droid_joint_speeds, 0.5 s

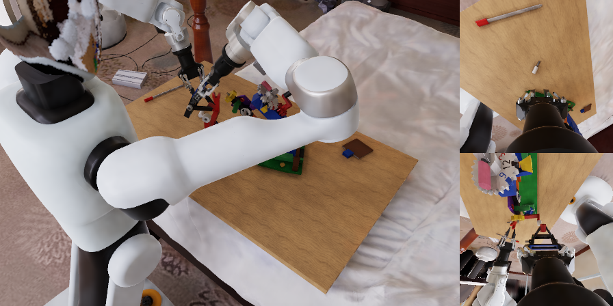R joints 51 58 -74 93 -119 22 65, 392 76 362, -25 55 -80, -90 -43 -1, 88. L joints -71 -56 132 -86 128 19 -45, 524 211 213, 7 -37 -93, 89 -40 23, 30. Camera -198 -616 1003, 52 49 -70, 69 -72 0

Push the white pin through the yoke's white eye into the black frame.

[-0.14, 0.28, -0.04, -0.43, -0.08, -0.23, 0.15, 0.54, 0.00, -0.14, 0.01, 0.02, 0.19, 0.03, 0.00, 0.71]
